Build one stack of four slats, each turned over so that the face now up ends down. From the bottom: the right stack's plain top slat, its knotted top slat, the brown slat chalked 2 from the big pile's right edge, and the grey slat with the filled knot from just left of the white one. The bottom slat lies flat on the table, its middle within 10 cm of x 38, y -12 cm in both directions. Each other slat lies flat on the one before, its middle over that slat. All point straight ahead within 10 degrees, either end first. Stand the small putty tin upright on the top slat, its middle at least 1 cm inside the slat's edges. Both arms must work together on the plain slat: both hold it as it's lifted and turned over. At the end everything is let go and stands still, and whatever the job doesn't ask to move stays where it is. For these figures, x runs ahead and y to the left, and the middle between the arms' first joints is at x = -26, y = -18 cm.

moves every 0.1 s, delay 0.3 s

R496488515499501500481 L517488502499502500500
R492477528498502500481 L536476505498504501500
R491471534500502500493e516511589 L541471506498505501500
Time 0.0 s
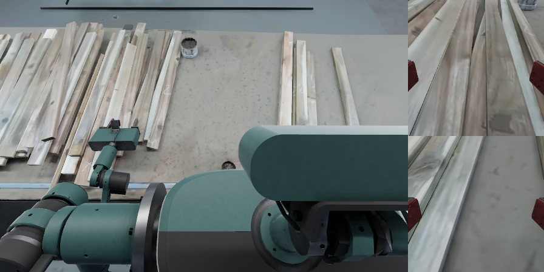C563 R628672335499563577600501500086e641668219 L418668354498538592600500502086e421672221

R491472534499503500500e517499587 L541471506498505500500
R491472534 L541470507499505500500
R491472533499502499500 L540470507499504501500
R491472533499503500500 L540469506499504501500
R490473533499503500500e493478561 L540469506499505500500
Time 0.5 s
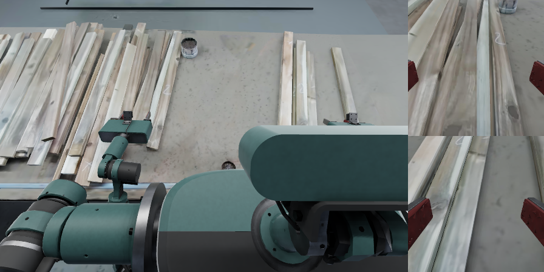C563 R625660351503565576600501495069e645672259 L435656356503543590600501496086e435677240

R490473533e494475555 L540469507499505500500
R492473533498502499500 L540468506499504501500
R496485517 L524480504500503501500e528486522
R499497502 L507493502e512495503
R500502498
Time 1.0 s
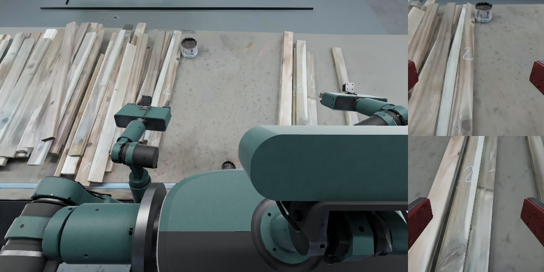C563 R619645370506567574600500491069e639664292 L456641359509546588599500489086e453675264

R501502498
R501502498
R501502498
R501501498
hold
hold
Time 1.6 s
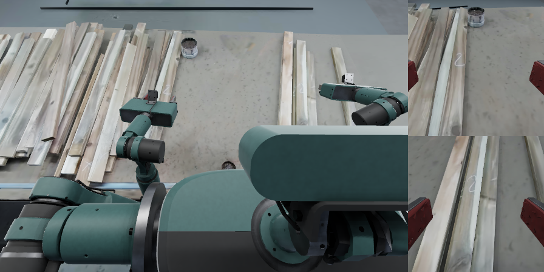C563 R617641373506567574600501491069e636660299 L460637360511546588599500487086e459672269

hold
L503500501e501500501
L511498504500501501500e502499502
L523496508501502501500e503497505
L535494512502504501500e504497506
L545494514502505502500e506495509
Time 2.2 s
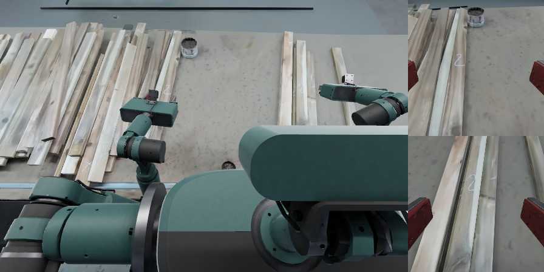C563 R617642373507567574600500491069e636660299 L461637360511546588599502487086e459671269

L553496515501505502500e508494511
L560499515501507502500e509493512
L565503515501508501500e509492512
L569508513499507501500e510491513
L570514511498507501500e511489514
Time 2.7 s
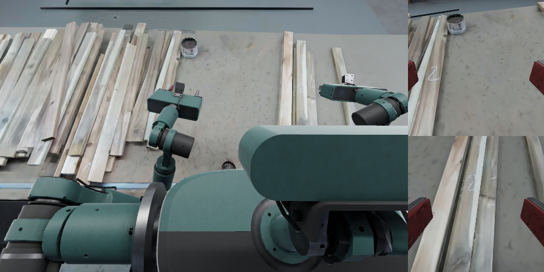C563 R617642373507567574600500491069e636660299 L485635367517545588598505479086e462669273

L569518509497508501500e510489514
L566524506496507501500e510489514
L561529504495506501500e510489512
L555533501494506501500e510489512
L549534499494505501500e509489511
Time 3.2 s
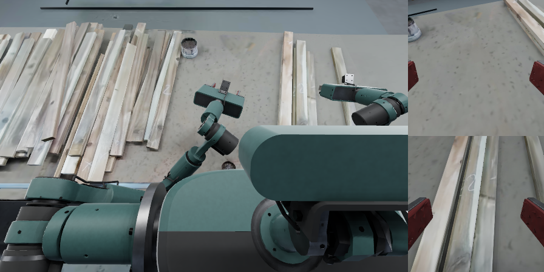C563 R617642373507567574600500491069e636660299 L523643373528548583593506465086e467664280

L542534498493504501500e509489510
L534532497493503501500e508490509
L526528497494502501500e506492508
L519524497496501501500e505493506
L513517498497501501500e503495504
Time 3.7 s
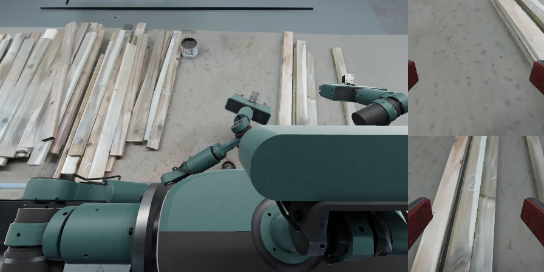C563 R617642373507567574600500491068e636660299 L550661373535558574590502456086e472659285

L507509499e502497502
L503503499e501499501
hold
hold
hold
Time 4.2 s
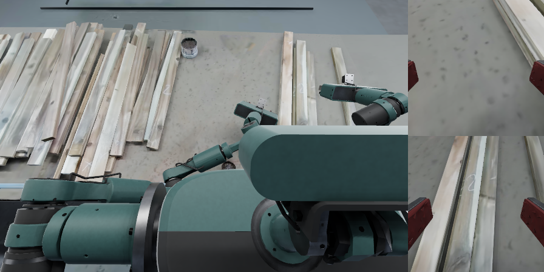C563 R617642373507567574600500491068e636660299 L557671372535563569589501454086e474656288

hold
R499501503e500500499
R496503511e498499501
R492507522500502501500e495498504
R489510531499503501500e492496508
R486514537498502501500e489494510
R485517542498503501500e488494511
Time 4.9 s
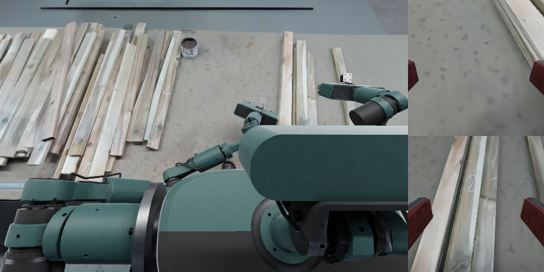C563 R617644376507568573599501490068e636660300 L558671372535563569589500454086e474656288

R485521545499503501500e487493512
R485524545499503500500e487492511
R486526543498503500500e486490513
R488528541498503500500e486490512
R491528537e486491511
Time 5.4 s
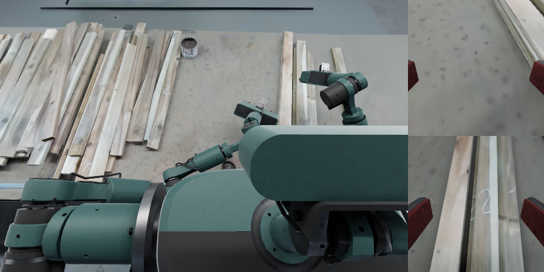C563 R610654398510570571599502484068e630657305 L558671372535563569589500454086e474656288

R492526532499502499500e488491509
R494524527e489491509
R496520520499501499500e491493507
R498515514e493494505
R498508508e496497503
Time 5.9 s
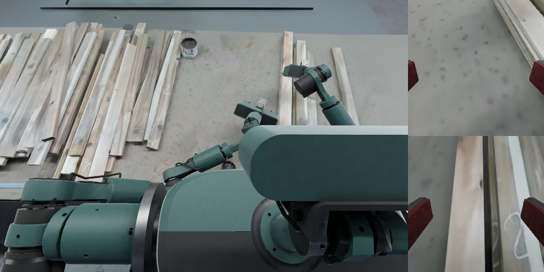C563 R604669418514572568598501479068e624652310 L558671372535563569589500454086e474656288

R499503503e498498502
hold
hold
hold
hold
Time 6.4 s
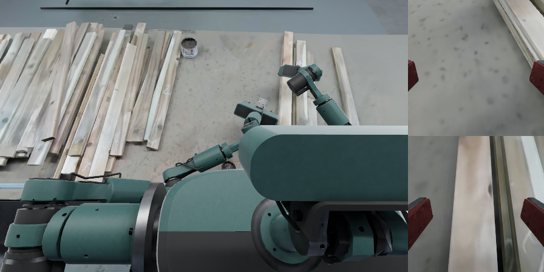C563 R604674423515572568598500478068e621650312 L558671372535563569589500454086e474656288

R500504501
R500509503
R500509503
R500508502
R500508502500501500500
R500507502
R500506502
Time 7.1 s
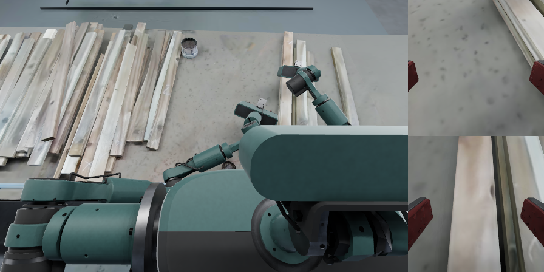C563 R604676425515572568598500478068e621650312 L558671372535563569589500454086e474656288

R500505502
R500505502
R500505501
R500504501
R500502501
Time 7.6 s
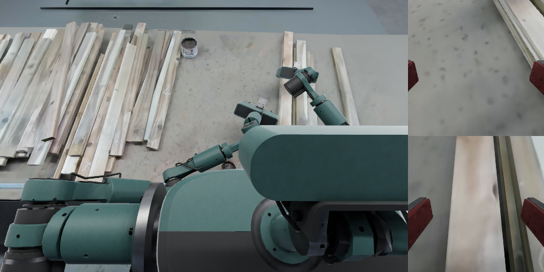C563 R604679426516572568597500477068e620650312 L558671372535563569589500454086e474656288

R500502501
R500503501
R500503500
R500503501
R500503501
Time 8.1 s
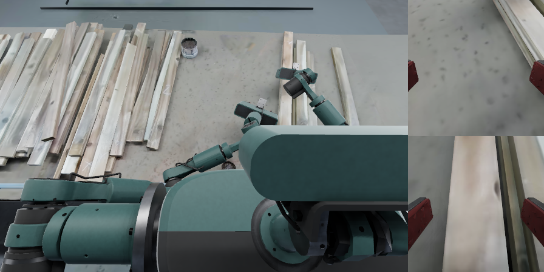C563 R604681426516572568597500477068e620650312 L558671372535563569589500454086e474656288

R500503501
R500503501
R500503500
R500503501
R500503501
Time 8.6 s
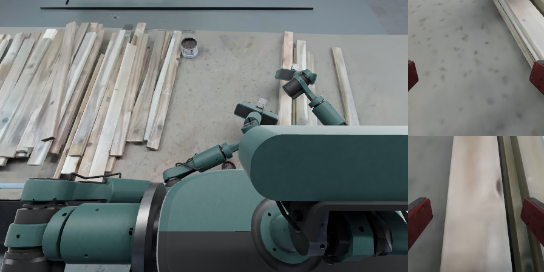C563 R604683427516572568597500477068e620650312 L558671372535563569589500454086e474656288

R500503501
hold
hold
hold
hold
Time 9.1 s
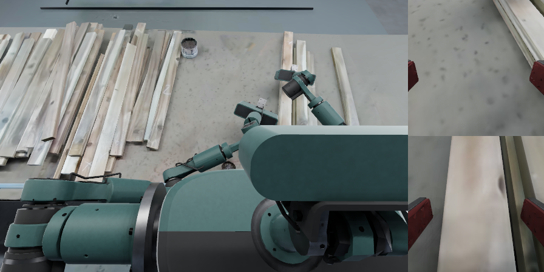C563 R604684427516572568597500477068e620650312 L558671372535563569589500454086e474656288

hold
R500500500500500499460
R500500500500500499460
R500500500500500500460
R500500500500500500460
R500500500500500500460
R500500500500500500460
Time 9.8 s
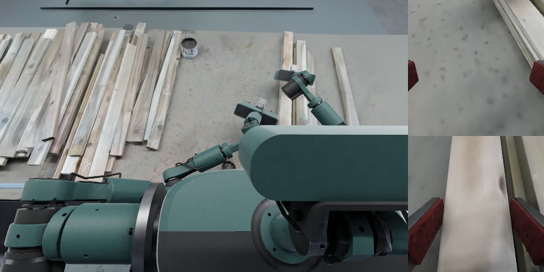C563 R604684427516571568597500477049e619650312 L558671372535563569589500454086e474656288

R497496500498501500490 L500501501
R495493499497502500490 L501503502
R492494499497503501490 L501503503e510499487
R490495500498504501490 L501503503499499500500e513499483
R489497500498504501490 L502504501
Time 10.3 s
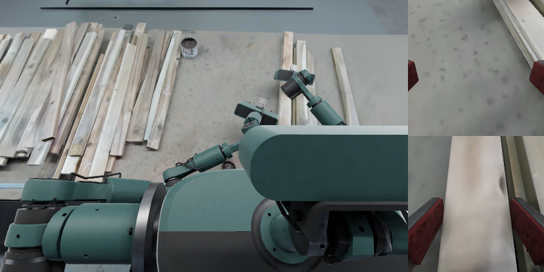C563 R603684427517573567597499477049e618649313 L558671372535563569589501454086e474656288

R488498500498504500490 L501504502
R488498500499504500490 L500504503
R488498500499504501490 L501503502e507499490
R489499500499504501490 L501503502e508499489
R488499500499504500490 L501504502
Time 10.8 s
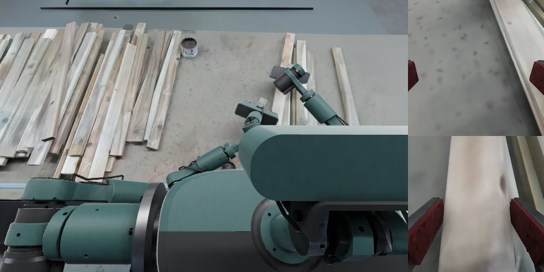C563 R598684426521576561595499469049e612644316 L559673373535564569589500455086e478655284

R488499499499504500490 L501503503
R488498499499504500490 L501503502
R489499500499503500490 L501503502
R493499500e491494502 L500502502e499500501
R493499500499502501490 L500502502e500500500
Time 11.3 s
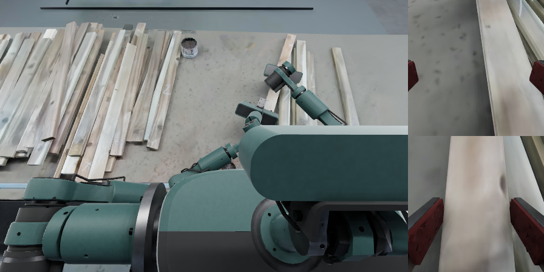C563 R591683426525578558592499461049e605640318 L559675374535564568589499455086e480654282

R495500500 L500502501
R494499500500502500490 L500502501
R492500500500503500490 L501502502
R492499500 L501502502
R496499500 L501504502
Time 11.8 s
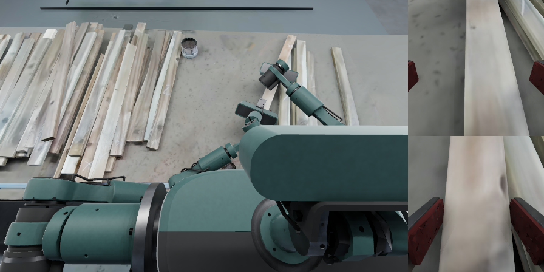C563 R588683426527579556590499457049e600636319 L559676375535564569589500455086e480654282

L501506502
L500506502
L500505502
L501504502
L501504502
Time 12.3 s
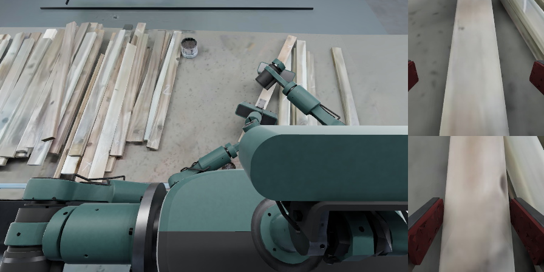C563 R586683426528579555589500455049e597633320 L560678376535564568589500455086e480654283

L500504501
L500503501
L500503501
L501503501
L501503501
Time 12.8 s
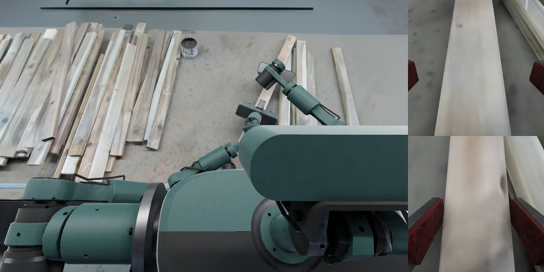C563 R586683426528579555589500455049e597633320 L561680377535564568589499455086e479654283

L500502501
L500503501
L500503502
L500503502
L501503501
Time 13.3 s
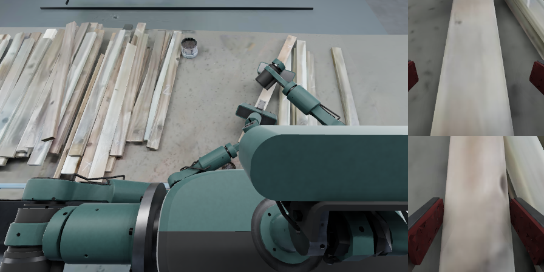C563 R586683426528579555589500455049e597633320 L561681377535564568589499455086e479654284

L500503501
L500503501
L501503501
hold
hold
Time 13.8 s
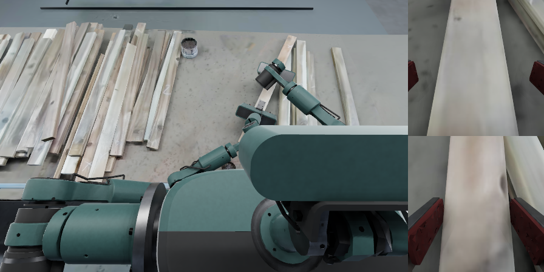C563 R586683426528579555589500455049e597633320 L561683378535564568589499455086e479654284

hold
hold
L500500500500499499460
L500500500500499499460
L500500500500500500460
L499500500500500500460
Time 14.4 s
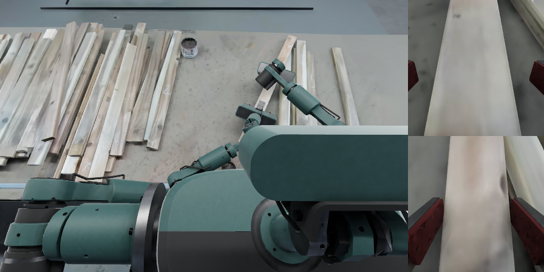C563 R586683426528579555589500455049e597633320 L561683378535564569589499455078e479654284

L500500500500500500460
L500500500500500500460
L500500500500500500460
R500487500501503502490 L495487502501503502490
R501475499502506504490 L491474504502506504490
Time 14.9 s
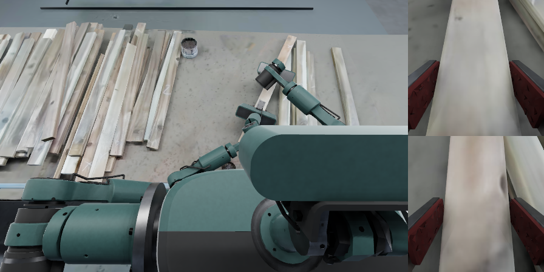C563 R586683426528579555589500455049e597633320 L561683378535563569590499455049e479654285

R499462499505509508490 L484463508505509507490
R498454498507512510490 L479455510507511510490
R497456498508512510490 L477457511509511510490
R496460497510512511490 L477462512510511510490e491500512
R495465497511512511490 L477467512510511511490e490500511
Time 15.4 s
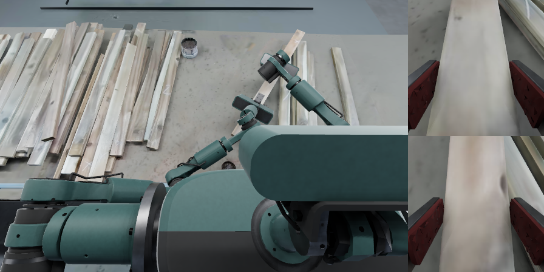C563 R585670425527578556583510446049e598632321 L556671381537563568584509446049e477654287

R494468497511511510490 L477470512511511510490
R493471496512511510490 L477473513512511509490
R492473496512511510490 L478475514512510509490
R492475496512510509490 L478477514512510509490
R492476495514510508490 L478478514513510509490e478504511
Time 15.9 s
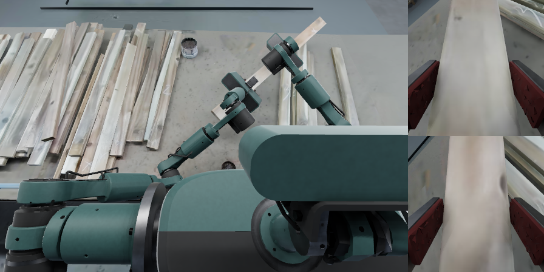C563 R583652424526573564567534434049e598632321 L544653386540557572568534435049e470654294

R492478495514510508490 L479480514514510508490e477505509
R491479495514510507490 L481481513514509507490
R491479495515509507490 L481481513515509507490
R492479495515509507490 L482481513515509506490
R492478494515508506490e487507489 L484481512515508506490
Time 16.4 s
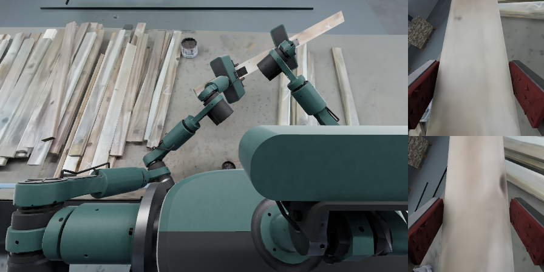C563 R578637421530558576543563435049e595635318 L532639394547545576544563436049e456656303

R492479493516508506490e488508489 L485480511516508506490
R492479493517507505490 L486480509517507506490
R493479493517507505490 L487480509517506505490e474500504
R494480492517506504490 L489480507516506505490
R494480492517505504490 L490479506517506505490
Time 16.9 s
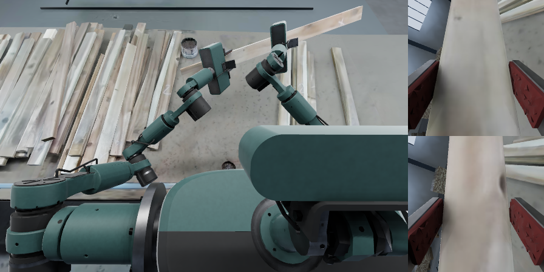C563 R574625418537537585525584452049e590639314 L523629400555527579525585453049e438656309

R494480492517505504490 L491480505518505504490
R495480491517505504490 L492480504518505504490
R496481490518504503490 L493480502517504504490
R496481490518504503490e496505494 L494479501518504504490
R497481490518503503490e496503495 L496479499518503503490
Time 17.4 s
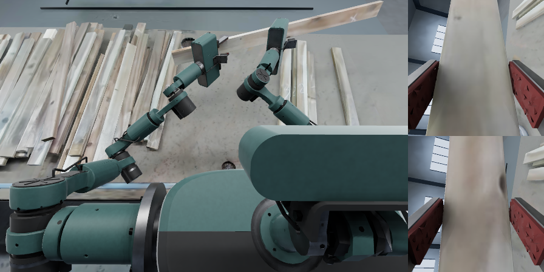C563 R571613414545511588513597481049e589641311 L518618403563506578513597481049e425655311

R497481490518502503490 L496479498518502503490
R499481489518503502490 L497479497518502503490
R500482488518503502490 L499479495518503503490
R501481488518502502490 L501479494518502502490
R502480488518502502490 L502478494519502502490
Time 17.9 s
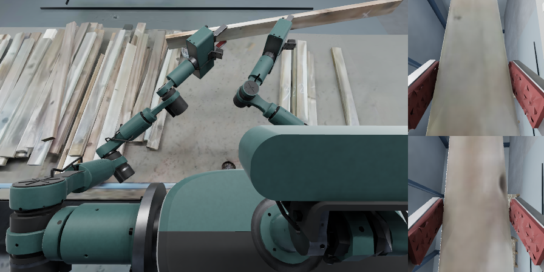C563 R570602409551484584505599516049e588642309 L516606403568484572506598516049e419655310

R505480487518502501490 L504478493519502502490
R507480487519502501490 L506478492518502502490
R508480487519502501490 L508477491518502501490
R509479486518501501490 L509476490519501501490
R510479485518501501490 L511475489519501501490
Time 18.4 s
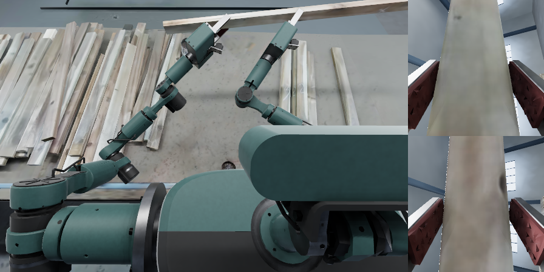C563 R571591402555458572503587549049e590641311 L517594400572463560503587550049e422656309

R512479485519502501490 L512475488518502501490
R513478485519502501490 L513474487518502501490
R514477485518501500490 L515474487519501501490
R516477484518501500490 L517474487519501500490
R517478484519501501490e505492507 L517474486519501500490
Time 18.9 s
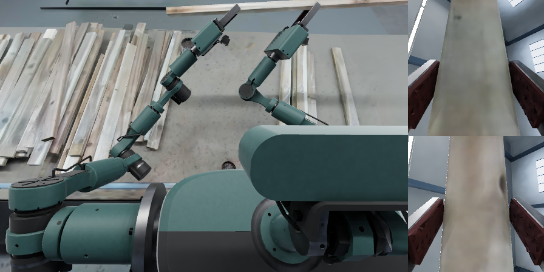C563 R577580394559437551502564577049e593638315 L522581394574447541502563577049e432654311

R518477483519501500490e505491508 L518473484519502500490
R519477483518502500490 L520473484518502500490
R511487491511501500490 L512483491510500500490
R503497498 L502495498
hold
